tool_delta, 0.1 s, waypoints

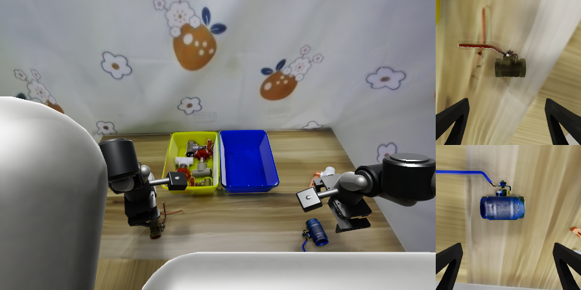R 285 516 256, 0 100 0, -16 0 99, 89. L -181 518 264, 0 100 -1, 33 0 -95, 74. Base. Camera 638, 0 72 69, 100 0 0

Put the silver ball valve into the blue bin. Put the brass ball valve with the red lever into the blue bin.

R499499499500500500500 L500501500499500499501 B507500500
